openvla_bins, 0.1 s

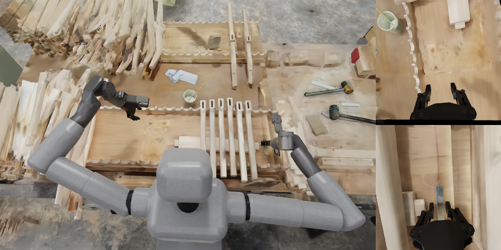R 417 103 1191, 2 14 99, 100 3 -2, 27. L -244 -58 1112, 37 33 87, -9 94 -32, 45. Camera 1117, -1 -50 -87

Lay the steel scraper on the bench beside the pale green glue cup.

128 129 130 127 127 128 90 128 128 128 128 128 128 156
